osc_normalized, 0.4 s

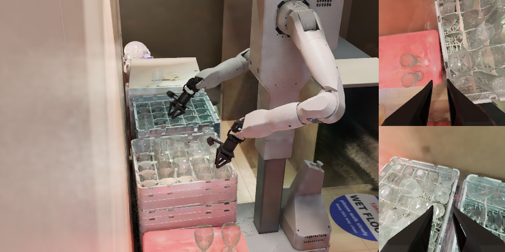R 530 -191 263, 66 27 -70, 32 -95 -7, 39. L 383 294 224, 48 -2 -88, -16 -98 -7, 30. Base. Camera 854 2130 1381, -16 -88 -45, -98 18 0

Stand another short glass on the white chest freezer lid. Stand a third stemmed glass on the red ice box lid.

[0.002, 0.340, -0.056, 0.005, 0.006, 0.130, 0.12, 0.016, -0.174, -0.008, -0.007, -0.003, -0.007, 0.30, 0.000, 0.000, 0.000]
